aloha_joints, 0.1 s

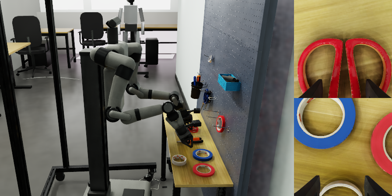R joints 16 25 1 -128 1 72 -22, 476 -232 110, 48 14 -87, 27 -96 -1, 41. L joints 11 8 -6 -101 0 57 -4, 513 172 22, 49 -6 -87, -13 -99 0, 39. Torso joints 640. Base. Camera 357 -1696 907, -7 94 -34, 100 8 0
[0.197, 0.140, -0.102, -1.757, -0.004, 1.003, -0.068, 0.44, 0.284, 0.443, 0.024, -2.225, 0.018, 1.262, -0.379, 0.46, 0.640, 0.000, 0.000, 0.000]

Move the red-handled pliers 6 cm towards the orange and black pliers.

[0.172, 0.121, -0.102, -1.690, -0.015, 0.965, -0.073, 0.40, 0.284, 0.443, 0.024, -2.225, 0.018, 1.262, -0.379, 0.47, 0.640, 0.000, 0.000, 0.001]
